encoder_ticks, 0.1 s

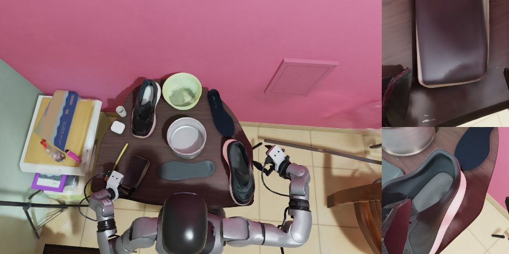R joints 7 -78 -18 2 52 21 59, 270 -276 177, 55 58 -60, 72 -70 -1, 79. L joints 20 44 33 -21 -5 53 -66, 166 283 32, 42 -37 -83, -42 -89 18, 79. Camera 51 -5 1140, 33 0 -94, 0 -100 0
2128,1159,1842,2075,2635,2286,2722,79,2271,2550,2419,1805,1994,2655,1297,79

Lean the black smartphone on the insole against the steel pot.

2128,1159,1842,2075,2635,2286,2722,79,2267,2544,2402,1814,2003,2646,1312,80
